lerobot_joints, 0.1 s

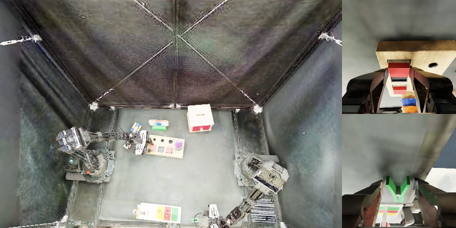R joints 55 16 34 -53 30 96, -280 -176 15, -3 50 -86, -100 -7 0, 46. L joints 31 0 51 -50 22 -98, 118 144 40, -5 -49 -87, 99 -12 1, 33. Camera -231 -4 1239, 44 2 -90, 3 -100 -1
{"right_j1.pos": 55.3, "right_j2.pos": 16.1, "right_j3.pos": 34.2, "right_j4.pos": -53.0, "right_j5.pos": 30.0, "right_j6.pos": 96.1, "right_grip.pos": 86, "left_j1.pos": 31.5, "left_j2.pos": -0.2, "left_j3.pos": 50.6, "left_j4.pos": -49.8, "left_j5.pos": 22.0, "left_j6.pos": -98.5, "left_grip.pos": 63}

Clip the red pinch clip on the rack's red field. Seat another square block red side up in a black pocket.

{"right_j1.pos": 55.3, "right_j2.pos": 16.2, "right_j3.pos": 34.4, "right_j4.pos": -52.9, "right_j5.pos": 30.1, "right_j6.pos": 96.3, "right_grip.pos": 87, "left_j1.pos": 31.5, "left_j2.pos": -0.2, "left_j3.pos": 50.6, "left_j4.pos": -49.7, "left_j5.pos": 22.0, "left_j6.pos": -98.5, "left_grip.pos": 0}
